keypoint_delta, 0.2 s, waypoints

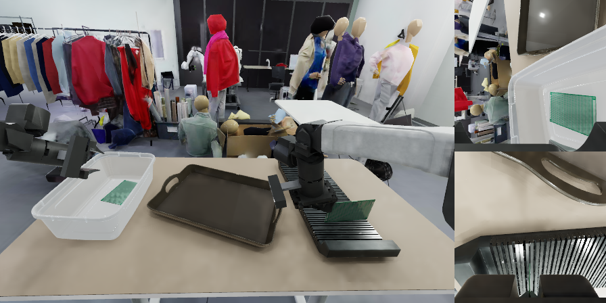R 287 388 425, 28 95 12, -3 -12 99, 1. L -378 319 533, 55 55 63, -13 80 -58, 48. Camera 477, 1 46 89, 100 -3 0

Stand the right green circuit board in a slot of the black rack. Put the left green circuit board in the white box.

R500503499500499502500501494 L498493494500506491500502500
